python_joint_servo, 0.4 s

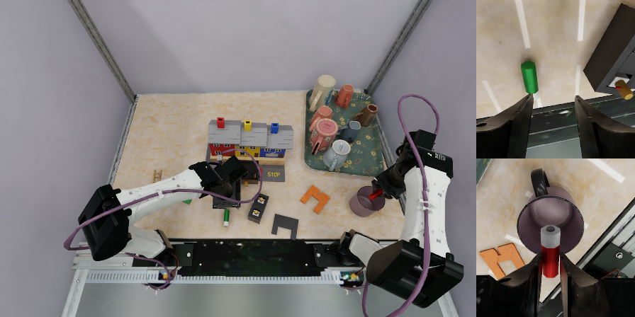R joints -26 63 60 -71 11 32, 170 -404 149, 16 -28 -95, -87 -50 0, 18. L joints -53 83 55 -48 -1 -52, 150 72 71, 16 -20 -97, -4 -98 20, 42. Camera -110 21 863, 50 3 -87, 0 -100 -3
right.servo_j([-0.458, 1.105, 1.043, -1.231, 0.190, 0.560])
right.gripper.move(0.018)
left.servo_j([-0.927, 1.449, 0.964, -0.835, -0.014, -0.899])
left.gripper.move(0.042)

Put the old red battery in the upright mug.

right.servo_j([-0.461, 1.096, 1.045, -1.232, 0.196, 0.554])
right.gripper.move(0.000)
left.servo_j([-0.927, 1.448, 0.944, -0.871, -0.011, -0.883])
